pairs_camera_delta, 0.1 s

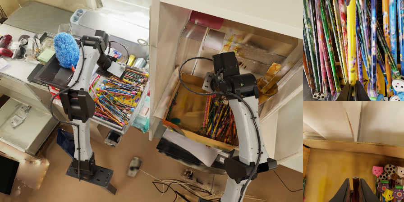R 244 -68 780, 6 -11 99, 95 30 -2, 12. L -186 -130 968, 24 39 89, -45 86 -25, 6. Camera 962, 2 -51 -86

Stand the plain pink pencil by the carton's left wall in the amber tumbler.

R: position x=+62 y=-25 z=-65 rotation rx=+12.2 ry=+9.7 rz=-2.3 grip=-12 | L: position x=+0 y=+0 z=+0 rotation rx=+0.1 ry=-0.1 rz=-0.1 grip=-6
